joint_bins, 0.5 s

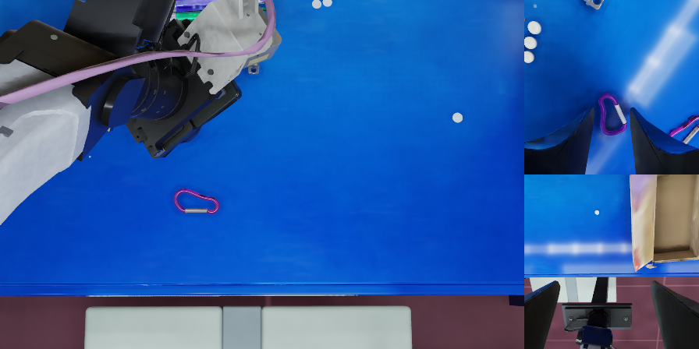R joints -12 85 109 -86 -6 -9, 276 -278 299, 47 1 -88, -3 -100 -2, 87. L joints -24 105 64 -29 20 30, 317 43 19, 16 -45 -88, -85 -51 11, 34. Camera 154 -4 706, 15 -5 -99, 0 -100 5

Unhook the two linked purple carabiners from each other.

128 128 128 128 128 128 255 128 111 166 72 128 128 255
